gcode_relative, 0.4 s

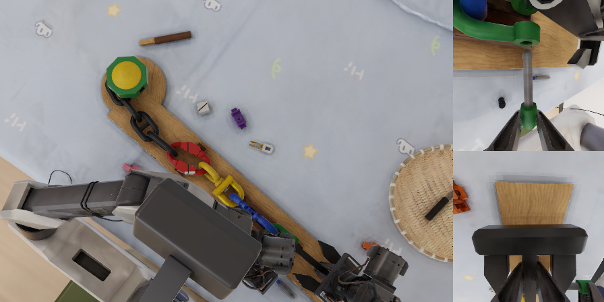R 242 -238 74, 3 44 -90, -100 6 0, 14. L 137 -143 64, -25 -43 -87, -5 -89 46, 20. Camera 167 -38 1190, 15 11 -98, 58 -82 0

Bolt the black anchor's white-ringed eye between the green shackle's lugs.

T1 G91 G1 X-0.4 Y0.2 Z0.2 A0.0 B0.0 C0.0 S0.0
T2 G91 G1 X0.4 Y0.2 Z-0.3 A0.0 B0.0 C0.0 S0.0
